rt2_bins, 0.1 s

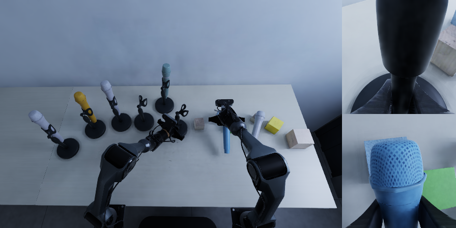R 445 -243 102, 36 -22 -90, -12 -97 19, 38. L 448 2 51, 68 -54 -49, -62 -78 1, 16. Camera 4 1 967, 48 4 -87, 2 -100 -3

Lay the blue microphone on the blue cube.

0 128 128 128 128 128 128 255 128 128 128 128 128 128 255
